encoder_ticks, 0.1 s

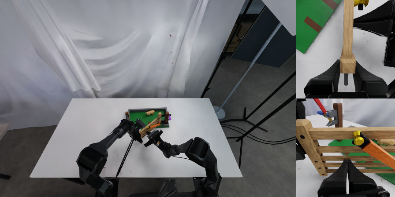R joints 53 117 -44 19 -48 -10, 328 48 92, 73 58 -36, 63 -77 4, 0. L joints -30 95 -62 -6 51 26, 290 127 122, 13 -16 -98, -77 -64 1, 24. Camera -99 50 967, 66 -1 -75, -2 -100 -1
2647,3375,1550,2262,1507,1933,0,1705,3129,1341,1975,2632,2347,24

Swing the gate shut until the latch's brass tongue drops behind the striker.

2647,3375,1550,2262,1507,1933,0,1705,3129,1341,1975,2632,2349,23
